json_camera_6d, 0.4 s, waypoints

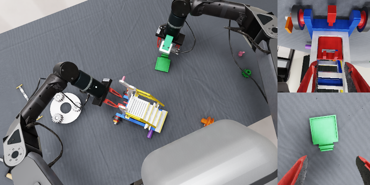R 119 -193 883, -12 45 89, -93 -35 5, 65. L -86 31 823, 65 42 63, 37 -90 23, 31. Camera 923, 0 -23 -97
{"right": {"position": [0.119, -0.193, 0.883], "rotation": [-0.337, 0.820, -0.462, -0.934, -0.354, 0.053], "gripper": 0.065}, "left": {"position": [-0.086, 0.031, 0.823], "rotation": [-0.664, -0.084, 0.743, 0.367, -0.903, 0.225], "gripper": 0.031}}

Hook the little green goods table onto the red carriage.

{"right": {"position": [0.123, -0.190, 0.926], "rotation": [-0.271, 0.869, -0.415, -0.961, -0.269, 0.063], "gripper": 0.067}, "left": {"position": [-0.086, 0.031, 0.823], "rotation": [-0.663, -0.084, 0.744, 0.367, -0.903, 0.225], "gripper": 0.030}}
